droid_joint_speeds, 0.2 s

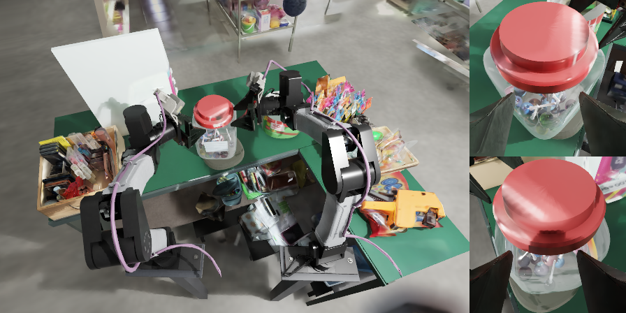R joints 14 106 74 7 -68 -22, 404 31 206, 10 98 -16, 99 -11 -2, 69. L joints 10 72 38 19 54 10, 359 157 210, 70 -70 -15, -71 -71 3, 69. Camera -169 15 834, 55 2 -84, 2 -100 -1

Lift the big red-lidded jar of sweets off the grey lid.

[0.08, -0.01, -0.05, 0.09, 0.07, 0.06, 0.22, -0.13, 0.01, -0.02, 0.05, -0.16, -0.01, 0.21]
